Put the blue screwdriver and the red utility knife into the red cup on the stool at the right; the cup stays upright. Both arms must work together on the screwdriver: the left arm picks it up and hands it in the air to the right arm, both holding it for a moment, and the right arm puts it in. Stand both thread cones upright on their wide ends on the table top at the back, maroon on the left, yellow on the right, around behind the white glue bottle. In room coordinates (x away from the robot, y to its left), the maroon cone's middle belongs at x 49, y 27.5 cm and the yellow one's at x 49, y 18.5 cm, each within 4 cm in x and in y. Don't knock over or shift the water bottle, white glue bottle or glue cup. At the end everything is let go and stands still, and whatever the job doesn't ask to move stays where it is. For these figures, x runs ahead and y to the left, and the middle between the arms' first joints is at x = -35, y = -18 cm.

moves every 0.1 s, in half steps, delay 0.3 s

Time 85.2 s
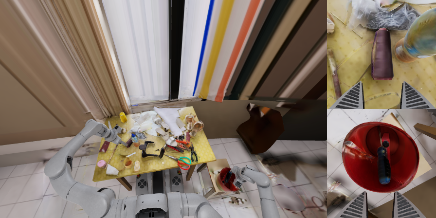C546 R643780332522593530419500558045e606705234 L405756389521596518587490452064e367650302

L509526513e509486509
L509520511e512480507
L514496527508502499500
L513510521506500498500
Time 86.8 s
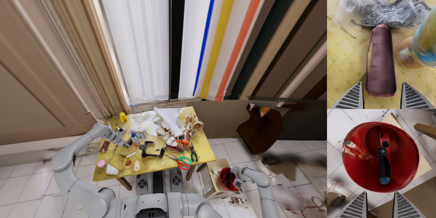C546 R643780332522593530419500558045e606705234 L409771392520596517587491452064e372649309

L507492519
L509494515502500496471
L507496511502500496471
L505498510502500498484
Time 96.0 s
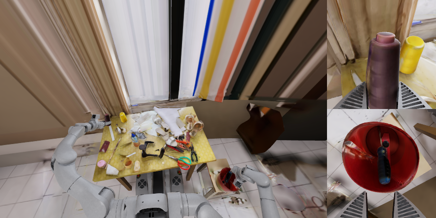C546 R643780332522593530419500558045e606705234 L356745448515567573598499480050e377650316

L479546549530478496490e504590524
L470542526524476496490e505578514
L471534512518480495490e503560508
L480528501510488497490e502540504
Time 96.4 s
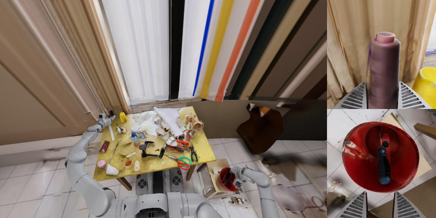C546 R643780332522593530419500558045e606705234 L357748470506543590600502493050e379666323

L488522495e502518502
L496510498
hold
hold
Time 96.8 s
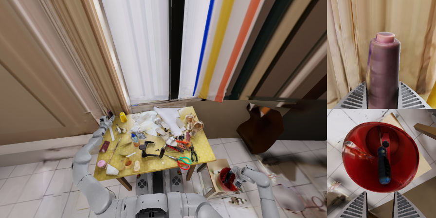C546 R643780332522593530419500558045e606705234 L353752473496532595600500504050e379677325

hold
hold
hold
hold
hold
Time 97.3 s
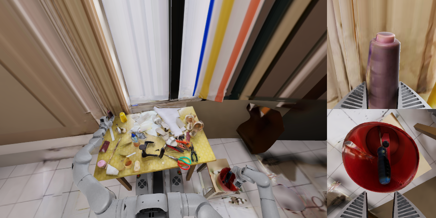C546 R643780332522593530419500558045e606705234 L353753472496532595600500505050e380678325

L500512500
L500524500
L504522500
L506524500
L504526502
L504524500
L506524500
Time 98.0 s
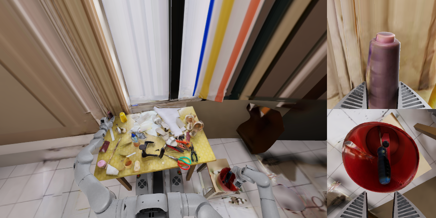C546 R643780332522593530419500558045e606705234 L352756472495532595600500505050e381680326

L506526502
L506524502
L506526500
L506528500
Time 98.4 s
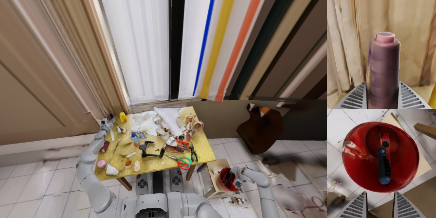C546 R643780332522593530419500558045e606705234 L352761473495532595600500505050e383685328

L506524500
L506520500
L504516500
L504514500
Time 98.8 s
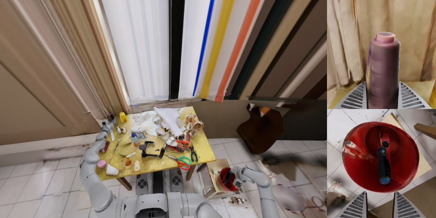C546 R643780332522593530419500558045e606705234 L352766473495532595600500505050e386689329

L504512500
L504508500500500500519
L506504500500500500519
L504500500500502500515
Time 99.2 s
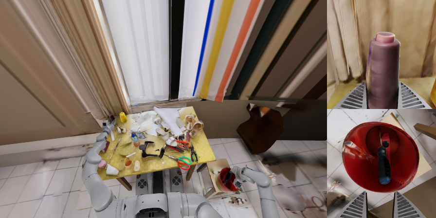C546 R643780332522593530419500558045e606705234 L352768473495532595600500505050e387692330

hold
L502502498
L504504498
L504504500
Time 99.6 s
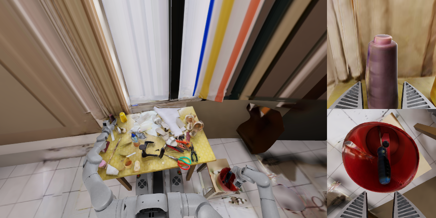C546 R643780332522593530419500558045e606705234 L352769473495532595600500505067e388693330

L503494490
L501488480
L495470482
L495466482
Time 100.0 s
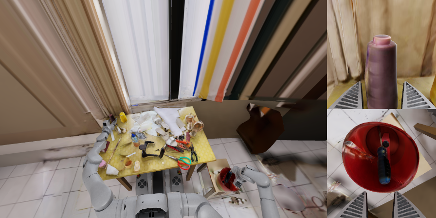C546 R643780332522593530419500558045e606705234 L353769473496532595600500504067e387693330

L497466482
L497466482
L497472490
L497474488
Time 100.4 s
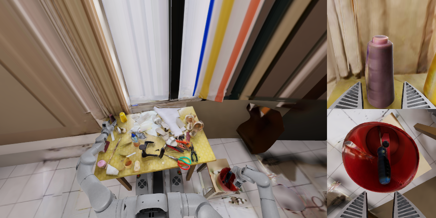C546 R643780332522593530419500558045e606705234 L354767468496533594600500504067e381686326

L497474482
L497470482
L497468482
L497468482
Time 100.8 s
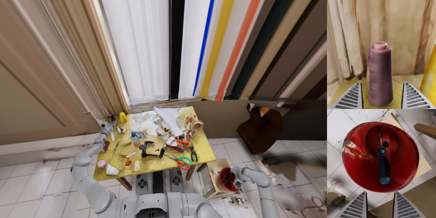C546 R643780332522593530419500558045e606705234 L354764464496533594600500504067e377681322

L497468482
L497476488
L496484496
L496492500
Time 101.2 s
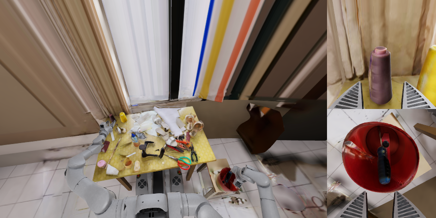C546 R643780332522593530419500558045e606705234 L354760460496533594600500504067e372677318

L498496502
hold
hold
hold
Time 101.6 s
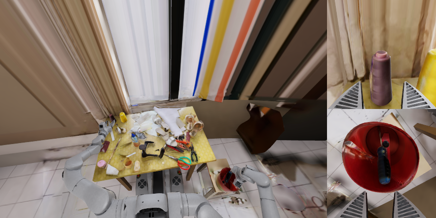C546 R643780332522593530419500558045e606705234 L354757459496532595600500504067e371675316

hold
hold
hold
hold
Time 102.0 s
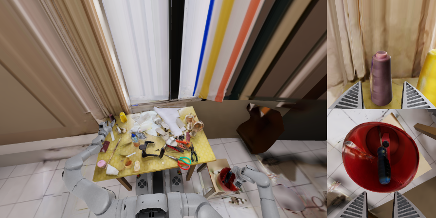C546 R643780332522593530419500558045e606705234 L354757459496532595600500504067e371675316

hold
hold
hold
hold
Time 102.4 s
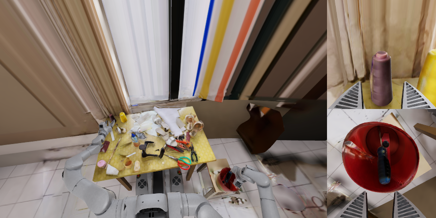C546 R643780332522593530419500558045e606705234 L354757459496532595600500504067e371675316

hold
hold
hold
hold
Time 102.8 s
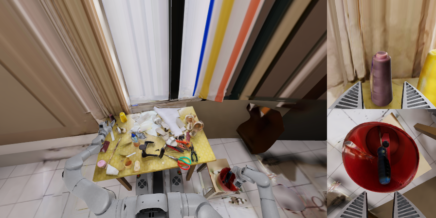C546 R643780332522593530419500558045e606705234 L354757459496532595600500504067e371675316

done
